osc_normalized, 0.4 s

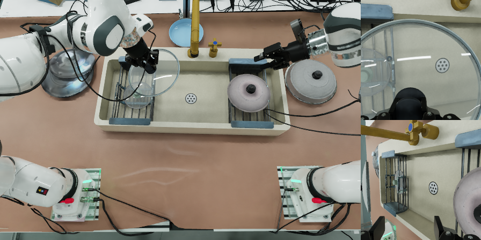R 449 -273 297, 4 80 -60, -3 -60 -80, 68. L 446 163 281, -2 -25 -97, -4 -97 25, 32. Camera -38 30 1035, 32 1 -95, 0 -100 -2

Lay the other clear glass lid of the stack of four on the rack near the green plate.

[0.042, -0.333, -0.106, -0.214, 0.007, 0.004, -0.51, 0.005, 0.291, -0.220, 0.176, -0.013, -0.005, 1.00]
